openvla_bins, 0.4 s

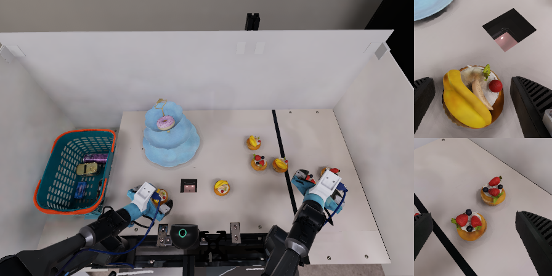R 399 160 808, 52 -24 82, 77 54 -33, 93. L -187 232 910, 42 -12 90, 81 51 -30, 84. Camera 935, 1 -52 -85

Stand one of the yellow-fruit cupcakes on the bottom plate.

128 128 128 128 128 128 254 128 128 128 128 128 127 120
